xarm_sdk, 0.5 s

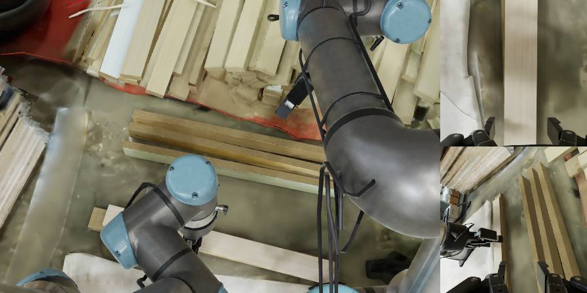R 389 -235 186, -32 67 -67, 57 -43 -70, 42. L 240 -24 44, 0 0 -100, 86 -50 0, 68. Camera -106 28 1263, 39 -11 -92, -27 -96 0
right.set_servo_cartesian([389.4, -234.9, 185.9, -133.6, -13.9, 38.7])
right.set_gripper_position(404)
left.set_servo_cartesian([240.4, -24.2, 44.3, 179.9, -0.2, 59.8])
left.set_gripper_position(661)

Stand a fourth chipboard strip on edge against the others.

right.set_servo_cartesian([389.4, -234.8, 185.9, -133.5, -13.9, 38.8])
left.set_servo_cartesian([238.7, -25.1, 30.7, 179.9, -0.2, 59.8])
left.set_gripper_position(271)
